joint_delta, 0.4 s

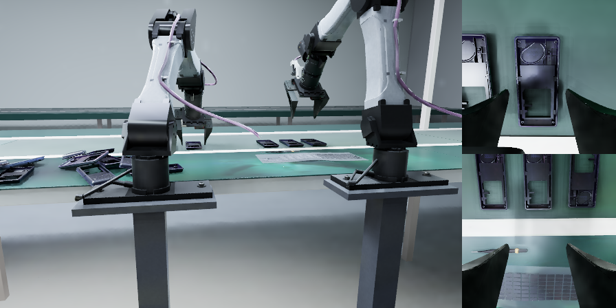R joints 0 103 79 -28 0 0, 450 -231 123, 61 0 -79, 0 -100 0, 75. L joints -11 135 104 -23 -7 -9, 555 134 25, 60 0 -80, 0 -100 -1, 76. Camera -536 176 192, 97 -16 -20, -16 -99 0

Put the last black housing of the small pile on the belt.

R500500500500500500501 L485315389437490487501
